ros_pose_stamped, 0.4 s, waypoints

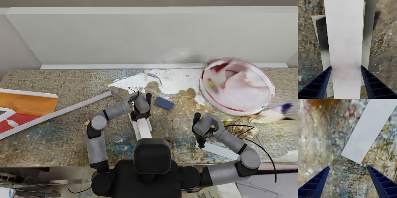R 272 -352 50, 3 -17 -98, -99 -16 0, 85. L 422 39 74, 12 3 -99, 28 -96 0, 65. Camera -107 -7 1160, 55 -1 -84, -1 -100 0
right_pose: {position: {x: 0.2717, y: -0.3517, z: 0.0501}, orientation: {x: 0.758, y: -0.646, z: 0.068, w: 0.055}}
right_gripper: {position: 0.0847}
left_pose: {position: {x: 0.4218, y: 0.0390, z: 0.0739}, orientation: {x: -0.988, y: -0.140, z: -0.060, w: 0.009}}
left_gripper: {position: 0.0653}

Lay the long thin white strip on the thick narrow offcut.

right_pose: {position: {x: 0.2487, y: -0.4103, z: 0.0428}, orientation: {x: 0.671, y: -0.737, z: 0.060, w: 0.062}}
right_gripper: {position: 0.0845}
left_pose: {position: {x: 0.4217, y: 0.0378, z: 0.0613}, orientation: {x: -0.988, y: -0.140, z: -0.059, w: 0.009}}
left_gripper: {position: 0.0312}
